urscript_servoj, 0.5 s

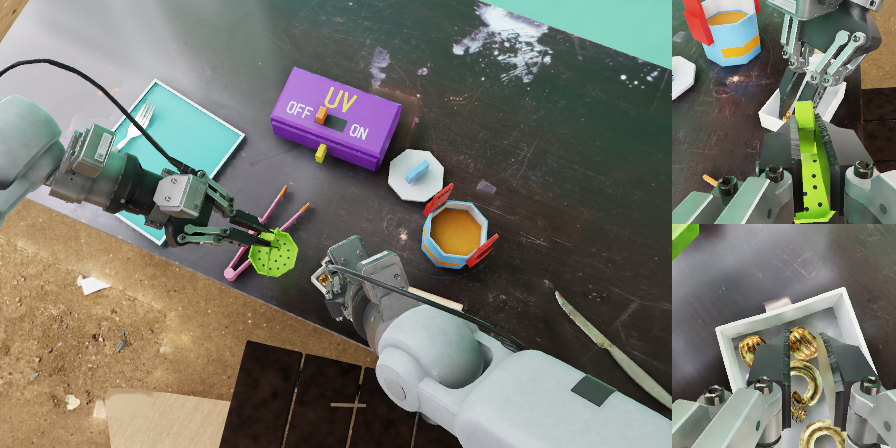R joints 33 71 -94 90 117 -20 21, 555 81 14, 38 36 -85, 69 -72 -1, 17. L joints -11 -35 57 -66 -56 -5 71, 543 173 121, 4 -85 -53, -100 -6 2, 9. Camera 368 34 863, 28 8 -96, 28 -96 0
servoj([0.5781, 1.2424, -1.6413, 1.5623, 2.0461, -0.3553, 0.3698]) # right
rq_move(211) # right
servoj([-0.1834, -0.6149, 0.9904, -1.1539, -0.9784, -0.0903, 1.2318]) # left
rq_move(233) # left

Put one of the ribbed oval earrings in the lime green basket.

servoj([0.6398, 1.1843, -1.6602, 1.5432, 1.8024, -0.3387, 0.0176]) # right
rq_move(229) # right
rq_move(255) # left
